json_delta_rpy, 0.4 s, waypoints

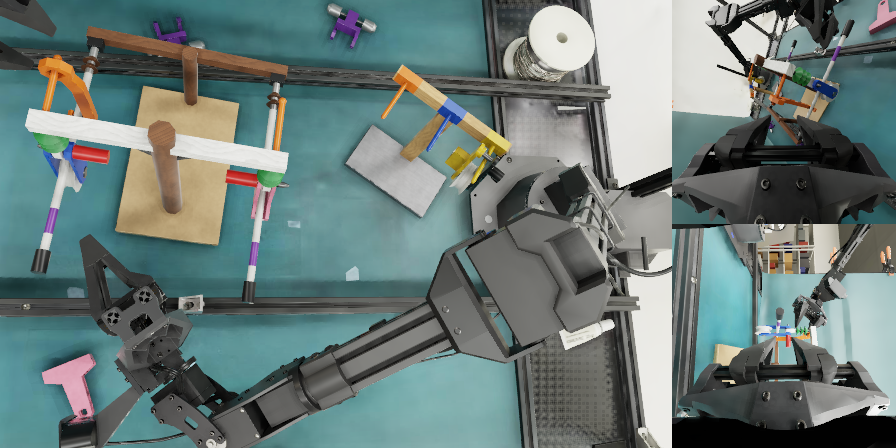R -73 95 157, 79 61 1, -1 0 100, 28. L 109 152 228, -32 -83 -45, -32 54 -78, 44. Camera -171 -3 758, 22 -22 -95, -3 -97 22

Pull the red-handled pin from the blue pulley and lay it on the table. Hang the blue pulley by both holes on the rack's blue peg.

{"right": {"position": {"x": 45.6, "y": -14.1, "z": 11.8}, "rotation": {"roll": 0.1, "pitch": 0.5, "yaw": -15.8}, "grip": 0.41}, "left": {"position": {"x": -13.5, "y": 23.8, "z": -37.2}, "rotation": {"roll": 2.1, "pitch": 17.3, "yaw": 10.2}, "grip": 0.68}}
